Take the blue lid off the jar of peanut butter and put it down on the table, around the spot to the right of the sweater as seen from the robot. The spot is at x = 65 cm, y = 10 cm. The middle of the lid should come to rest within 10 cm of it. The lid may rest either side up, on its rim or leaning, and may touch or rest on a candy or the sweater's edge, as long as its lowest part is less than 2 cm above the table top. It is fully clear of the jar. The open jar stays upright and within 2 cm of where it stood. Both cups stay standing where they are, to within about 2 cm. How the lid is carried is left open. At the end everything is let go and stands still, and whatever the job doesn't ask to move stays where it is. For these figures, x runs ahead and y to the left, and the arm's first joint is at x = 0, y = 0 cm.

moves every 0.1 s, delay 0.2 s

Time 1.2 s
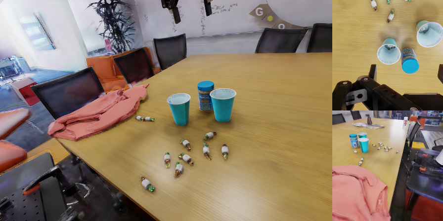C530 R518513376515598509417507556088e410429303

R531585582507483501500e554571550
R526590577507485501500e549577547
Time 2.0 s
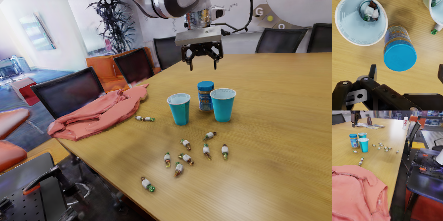C530 R528561412508597521405500532088e433465325

R506502512503498500500
R504497509503499500500
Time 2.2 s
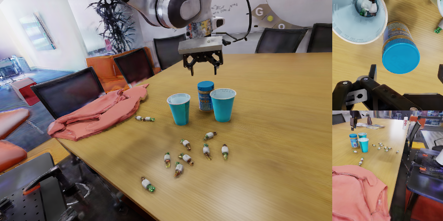C530 R529564414508597522405500531088e434468326

R501497507
R500498505
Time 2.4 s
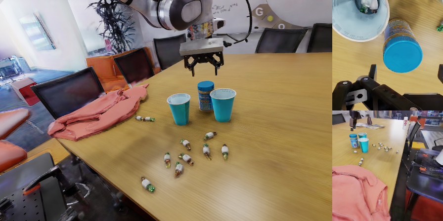C530 R530563414508597523405501531088e434469327

R499500504
R499500503
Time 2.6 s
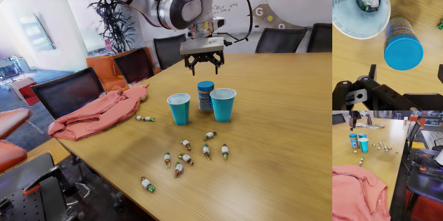C530 R530563415508597523405500531088e434469327

R499501502
hold
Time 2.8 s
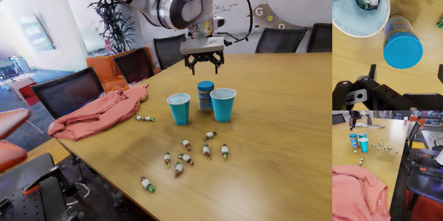C530 R530563415508597524405500531088e435469327

hold
hold
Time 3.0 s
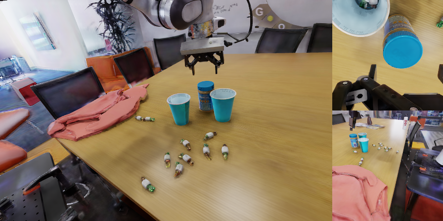C530 R530563416508597525405500530088e435469327

hold
hold
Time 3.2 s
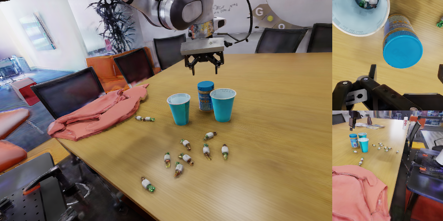C530 R529564416507597524405499530088e435470327

R500508501
R501517503
R502525504
R503527504
R504523504
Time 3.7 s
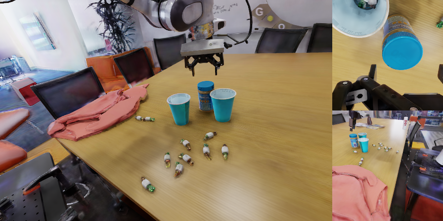C530 R529566416507597524405499530088e435471327

R505518504
R506514504
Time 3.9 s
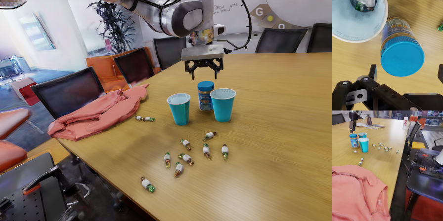C530 R529571416505597523405498530088e436475328

R505511504
R505509504
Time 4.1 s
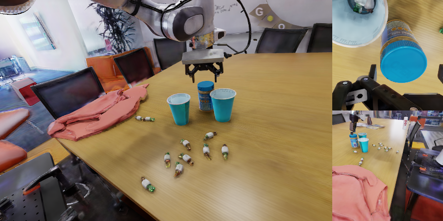C530 R529573416505597523405498530088e436476328

R505508504
R504509503
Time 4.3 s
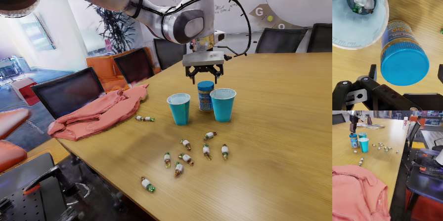C530 R529575416505597523405498530088e436477329

R504508503
R504507503
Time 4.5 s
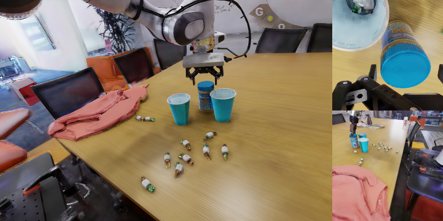C530 R529576416505597523405498530088e437478329

R504505503
R504503503
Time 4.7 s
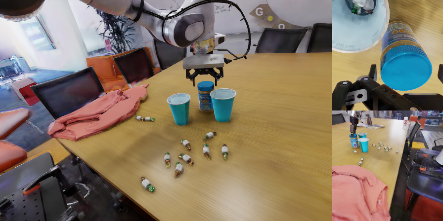C530 R529577416505597523405498530088e437479329

R504502503
R504501503
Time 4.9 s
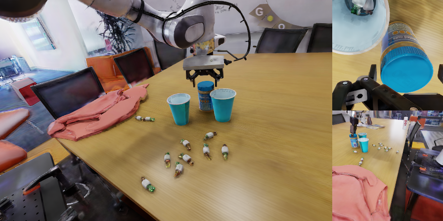C530 R529578416505597523405498530088e437479329

R503501502
R502500501
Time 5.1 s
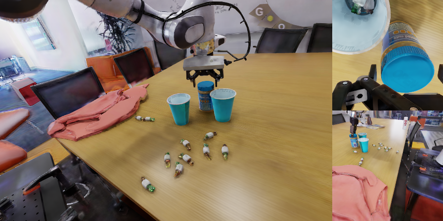C530 R530578417507597524405499530088e437479329

hold
hold
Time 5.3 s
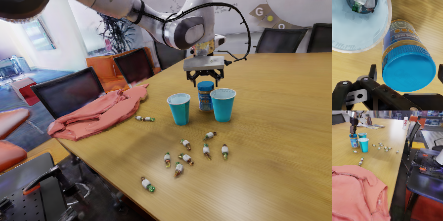C530 R530578417507597524405499530088e437479329

hold
hold
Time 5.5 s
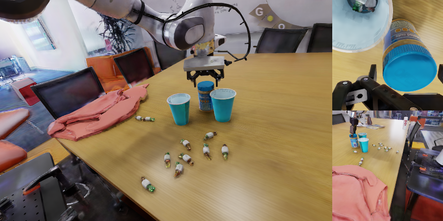C530 R530578417507597524405500530088e437479329

R499500500500500500460
R499500500500500500460
R499500500500500500460
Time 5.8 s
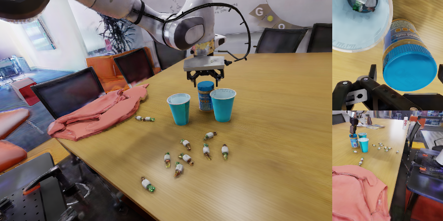C530 R530578417507597524405500530085e437479329

R499500499500500500460
R499500499500500500460
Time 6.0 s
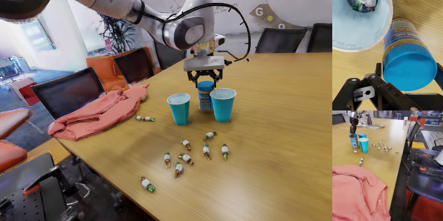C530 R530578417507597525405500530071e437479329

R499500499500500500460
R499495499500500500460
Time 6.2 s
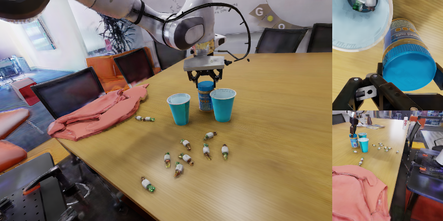C530 R530578417507597525405500530071e437479329

R499491499
R499480499
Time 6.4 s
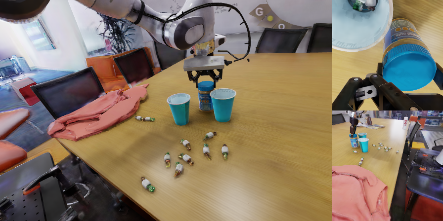C530 R530578417508597525405500530071e437479329

R498468499
R489458499
R479453498
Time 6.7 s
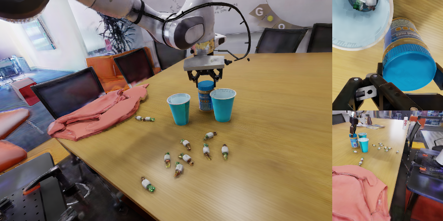C530 R531576418508596525405500530071e437478329

R477465496
R479478493497500502490
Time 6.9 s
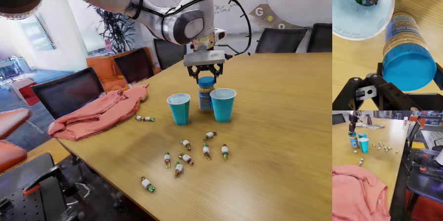C530 R531570419509596527405501530071e436475329

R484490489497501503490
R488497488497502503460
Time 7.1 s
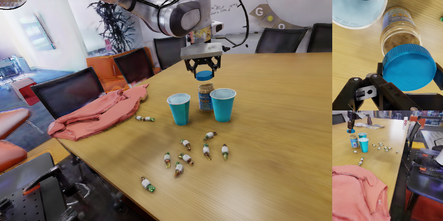C530 R529565420510596527404501529063e434472328

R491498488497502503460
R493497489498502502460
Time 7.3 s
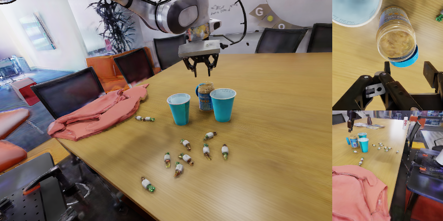C530 R527565420509596527404501529046e434470328

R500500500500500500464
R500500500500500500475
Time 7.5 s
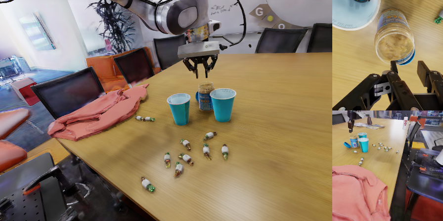C530 R526565419508596526404500529020e434469328

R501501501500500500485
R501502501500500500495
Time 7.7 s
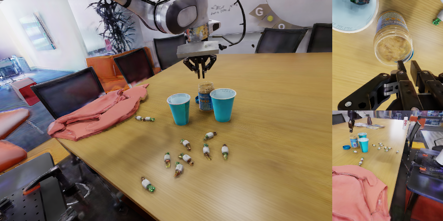C530 R526565419508596526404500529005e433469328

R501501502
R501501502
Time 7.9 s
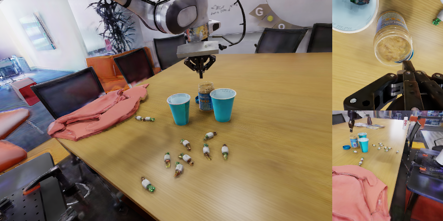C530 R526565419508596526404500529000e433469328

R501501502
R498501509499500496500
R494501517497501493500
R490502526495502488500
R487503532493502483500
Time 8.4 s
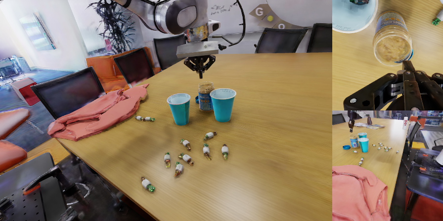C530 R525565420509596526404501529000e433469329

R487510537492503480500
R488517539491503479500
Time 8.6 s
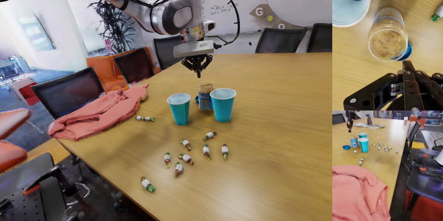C530 R523565424514596523405507531000e430469332

R496515528494502484500
R504526525494501484500
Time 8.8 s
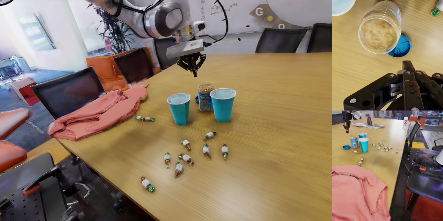C530 R519566430523596518407516532000e425469336

R513534522494501483500
R516530518495501485500
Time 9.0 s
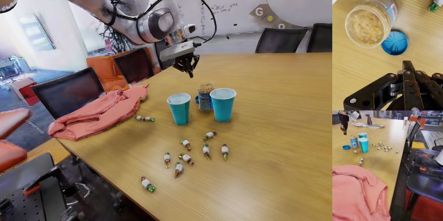C530 R517569433528595515408522532000e422471340

R517534519495500483500
R517533519495500482500
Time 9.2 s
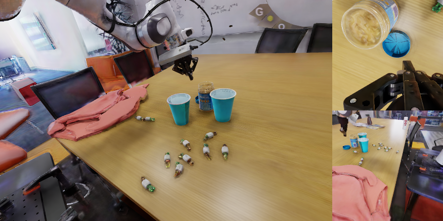C530 R518574433534593511410529533000e421475342

R515526518496499484500
R513525518496499484500
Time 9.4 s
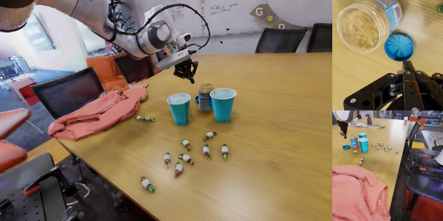C530 R520578434540591507413535533000e420480345

R512521517496499484500
R511519516496499484500
